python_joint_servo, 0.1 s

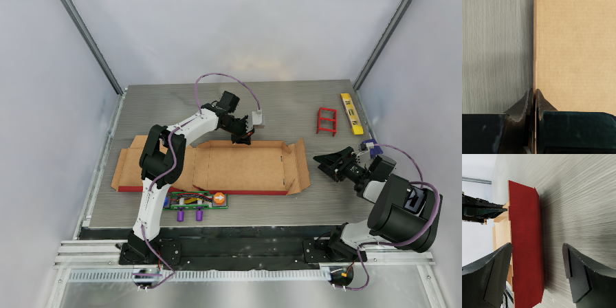R joints -32 84 20 26 -58 36, 297 -303 72, 80 51 -33, -7 -46 -88, 59. L joints -31 131 104 -34 41 50, 409 -43 51, -2 -76 -66, -100 2 1, 3. Camera -112 24 853, 50 1 -87, -1 -100 -2
right.servo_j([-0.556, 1.464, 0.356, 0.445, -1.019, 0.626])
right.gripper.move(0.059)
left.servo_j([-0.547, 2.278, 1.811, -0.594, 0.712, 0.872])
left.gripper.move(0.003)

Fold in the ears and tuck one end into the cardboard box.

right.servo_j([-0.542, 1.523, 0.310, 0.573, -1.037, 0.626])
left.gripper.move(0.000)
